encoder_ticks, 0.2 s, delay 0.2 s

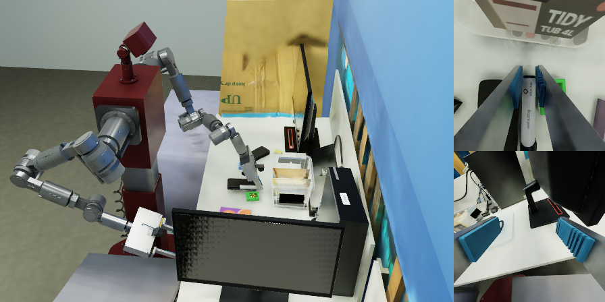R joints 32 -100 84 123 -24 3 -148, 227 -385 163, 93 0 -36, -12 -94 -32, 74. L joints -113 -102 150 -80 6 89 -69, 475 114 38, 42 -2 -91, 13 -99 8, 17. Camera 503 -1498 1314, -9 82 -56, 99 10 0
2417,913,3003,3447,1775,2080,366,74,759,893,3750,1136,2118,3056,1264,17

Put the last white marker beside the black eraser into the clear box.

2417,913,3003,3447,1775,2080,366,74,669,858,3791,1139,2037,3118,1209,0
